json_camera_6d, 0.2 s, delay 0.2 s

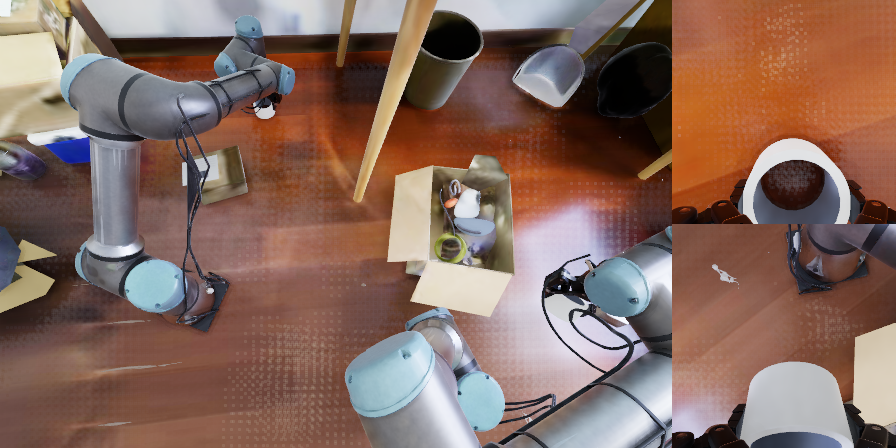R 522 182 726, -4 50 87, -86 -46 23, 76. L -270 -447 1188, -6 38 92, -97 -24 3, 77. Camera 976, 6 -38 -92
{"right": {"position": [0.522, 0.182, 0.726], "rotation": [-0.509, 0.737, -0.445, -0.860, -0.458, 0.225], "gripper": 0.076}, "left": {"position": [-0.270, -0.447, 1.188], "rotation": [-0.232, 0.893, -0.387, -0.971, -0.239, 0.033], "gripper": 0.077}}

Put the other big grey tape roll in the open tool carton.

{"right": {"position": [0.523, 0.182, 0.726], "rotation": [-0.509, 0.737, -0.445, -0.860, -0.458, 0.226], "gripper": 0.037}, "left": {"position": [-0.224, -0.417, 1.089], "rotation": [-0.300, 0.903, -0.307, -0.954, -0.289, 0.080], "gripper": 0.036}}
